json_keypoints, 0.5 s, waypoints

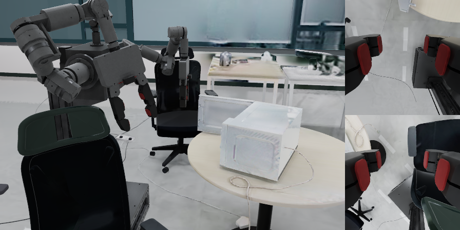R 415 -417 384, 28 2 -96, -66 -72 -21, 106. L 463 435 198, 1 0 -100, -1 -100 0, 106. Base. Camera 777 -1577 847, -18 92 -34, 98 19 0
{"right": {"points": [381.5, -419.1, 499.2, 456.9, -371.4, 397.0, 373.2, -461.9, 370.8]}, "left": {"points": [461.3, 434.6, 317.5, 462.1, 371.6, 197.5, 462.9, 497.6, 197.5]}, "base": [0.0, 0.0, 0.000]}

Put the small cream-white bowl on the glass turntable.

{"right": {"points": [381.5, -419.2, 499.1, 456.8, -371.4, 397.1, 373.2, -461.9, 370.8]}, "left": {"points": [461.4, 434.7, 317.5, 462.1, 371.6, 197.6, 463.0, 497.6, 197.4]}, "base": [-2.7, -18.9, -0.010]}
